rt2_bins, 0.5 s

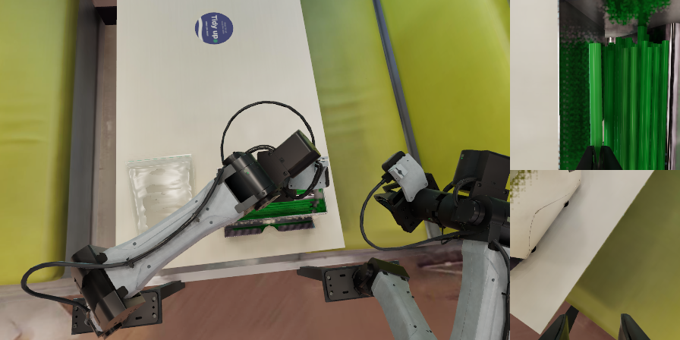R 186 -311 211, 40 30 -87, 58 -81 -1, 26. L 261 -112 180, 29 -36 -88, -95 -2 -30, 3. Camera 89 4 833, 27 -8 -96, -11 -99 5

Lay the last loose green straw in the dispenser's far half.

0 128 128 128 128 128 128 187 132 129 73 126 117 124 255
